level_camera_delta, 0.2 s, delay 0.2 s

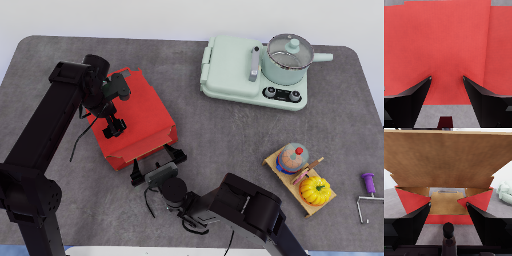R -105 769 343, -49 3 87, 87 -2 49, 86. L -200 715 404, 19 98 11, 48 0 -88, 70. Camera 850, 3 88 48, 100 -3 0

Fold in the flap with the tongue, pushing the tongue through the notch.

R522486454484499494501 L491512498497499505501
